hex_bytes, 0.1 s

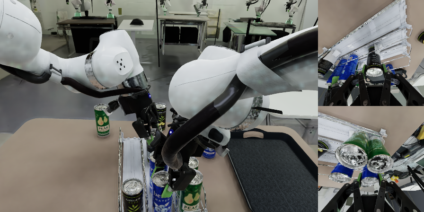R 14 428 396, -34 93 -16, 42 0 -91, 53. L -5 437 601, 36 93 -10, 28 0 96, 52. Camera 554, 1 47 88, 100 -2 0

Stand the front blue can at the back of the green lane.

800800800800800800DBB7DF7BD80D8547FE8D5DB5
